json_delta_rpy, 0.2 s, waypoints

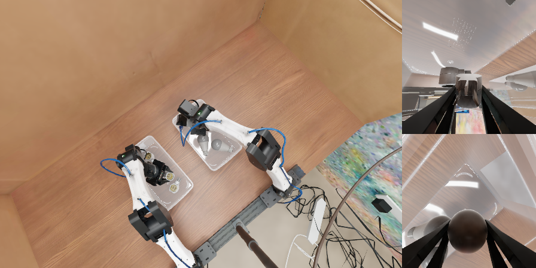R 462 -129 68, 18 -2 -98, 73 -67 14, 58. L 356 119 64, -47 -37 -80, 52 -85 8, 39. Camera 228 24 1026, 20 -14 -97, -61 -79 -1

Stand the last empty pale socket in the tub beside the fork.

{"right": {"position": {"x": 10.5, "y": -7.0, "z": -4.6}, "rotation": {"roll": -0.6, "pitch": -0.9, "yaw": -2.4}, "grip": 0.19}, "left": {"position": {"x": 4.1, "y": 6.8, "z": -10.4}, "rotation": {"roll": 1.8, "pitch": 0.5, "yaw": 1.0}, "grip": 0.00}}
